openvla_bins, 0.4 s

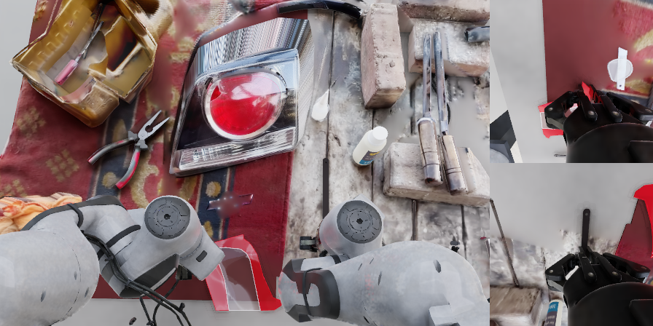R 175 185 1133, 0 28 96, -100 -4 1, 14. L -119 190 1127, 0 31 95, -3 -95 31, 23. Camera 1148, 0 -32 -95

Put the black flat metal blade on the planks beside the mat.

128 129 126 128 128 126 155 128 128 127 126 128 128 179
